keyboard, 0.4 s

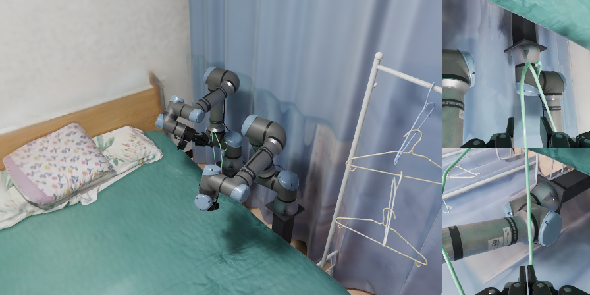R -51 1204 1704, 90 43 -11, -33 82 47, 5. L -13 1262 1475, 21 37 91, -97 -3 24, 30. Camera 1598, 0 58 81, 100 0 0

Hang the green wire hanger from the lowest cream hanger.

R> x5 L> f4 w12 x1
